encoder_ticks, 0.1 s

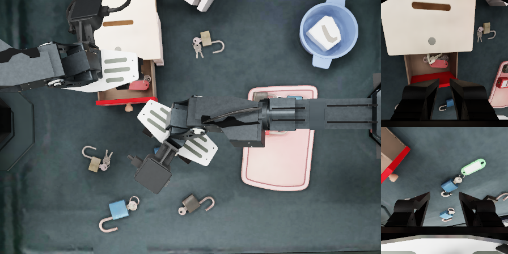R joints -3 27 -8 18 55 -64, -47 66 73, -25 29 -92, -59 -80 -10, 51. L joints 15 -13 31 -4 57 -76, 74 145 130, 1 -28 -96, 5 -96 28, 16. Camera -2 16 869, -2 0 -100, -1 -100 0
2016,2356,1961,2254,2671,1325,51,2221,1896,2406,2006,2691,1181,16

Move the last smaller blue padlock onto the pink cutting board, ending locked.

2044,2409,1884,2204,2747,1017,52,2221,1896,2405,2006,2691,1181,16
